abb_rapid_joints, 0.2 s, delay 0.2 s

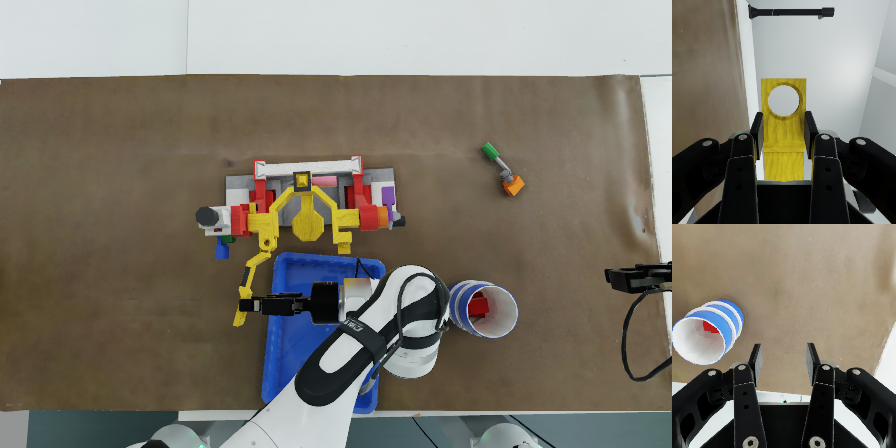R joints 2 -22 -6 -122 -3 101 -9, 446 -442 295, 2 0 -100, 12 -99 1, 46. L joints -58 38 -5 -86 50 45 126, 395 161 195, 0 100 0, 0 0 100, 36. Camera 459 2 858, 12 0 -99, -1 -100 0
T_ROB_R: MoveAbsJ [2.1,-22.1,-6.2,-121.7,-2.8,100.9,-8.5], vmax, fine, tool0;
T_ROB_R: g_MoveTo 45.9;
T_ROB_L: MoveAbsJ [-57.7,37.8,-4.8,-86.3,50.1,44.8,125.7], vmax, fine, tool0;
T_ROB_L: g_MoveTo 36.2;

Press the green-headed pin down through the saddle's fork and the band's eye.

T_ROB_R: MoveAbsJ [5.3,3.4,-4.7,-104.7,-4.7,105.2,-19.0], vmax, fine, tool0;
T_ROB_R: g_MoveTo 46.5;
T_ROB_L: g_MoveTo 0.3;
